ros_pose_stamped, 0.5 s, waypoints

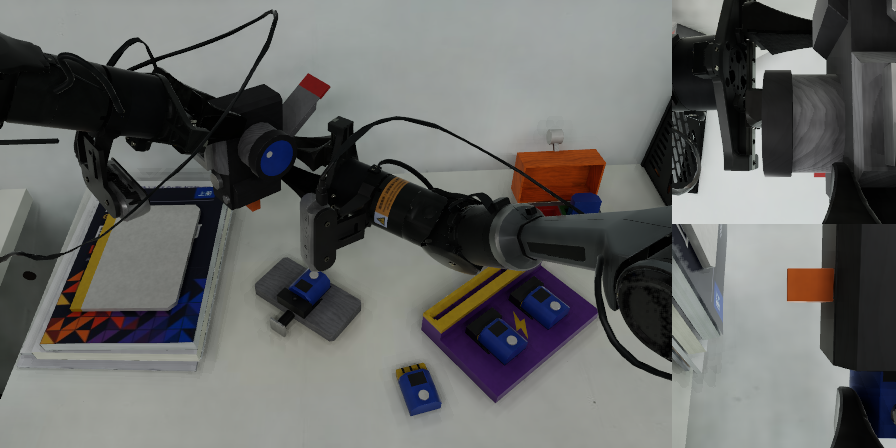R 501 103 153, 57 82 -1, 15 -8 99, 33. L 469 159 237, 51 -64 -57, 76 65 -5, 38. Camera 6 29 581, 67 3 -74, 0 -100 -4
right_pose: {position: {x: 0.5009, y: 0.1034, z: 0.1535}, orientation: {x: 0.269, y: 0.659, z: 0.685, w: 0.153}}
right_gripper: {position: 0.0333}
left_pose: {position: {x: 0.4686, y: 0.1594, z: 0.2372}, orientation: {x: 0.360, y: 0.809, z: -0.215, w: 0.413}}
left_gripper: {position: 0.0380}

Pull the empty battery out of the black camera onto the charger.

right_pose: {position: {x: 0.5206, y: 0.0790, z: 0.1483}, orientation: {x: 0.277, y: 0.656, z: 0.683, w: 0.161}}
right_gripper: {position: 0.0216}
left_pose: {position: {x: 0.4689, y: 0.1594, z: 0.2376}, orientation: {x: 0.361, y: 0.809, z: -0.217, w: 0.411}}
left_gripper: {position: 0.0223}
